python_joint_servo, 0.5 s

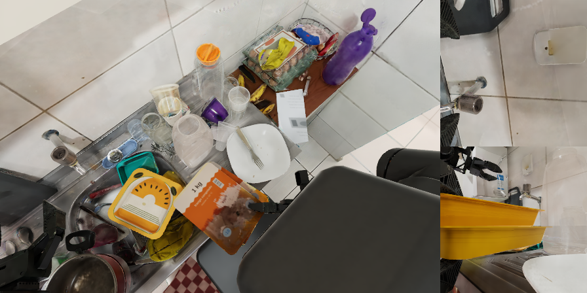R joints 55 -11 0 -112 -68 32 47, 151 -47 189, 68 73 -1, -1 0 -100, 71. L joints -2 10 31 -148 -4 71 -51, 480 329 441, 92 -28 -26, -29 -96 1, 95. Camera 175 43 925, 24 -22 -95, -67 -75 0
right.servo_j([0.957, -0.186, 0.001, -1.957, -1.192, 0.563, 0.813])
right.gripper.move(0.071)
left.servo_j([-0.039, 0.176, 0.536, -2.576, -0.068, 1.237, -0.899])
left.gripper.move(0.095)

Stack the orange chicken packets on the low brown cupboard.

right.servo_j([0.985, -0.204, -0.046, -1.965, -1.229, 0.564, 0.840])
right.gripper.move(0.030)
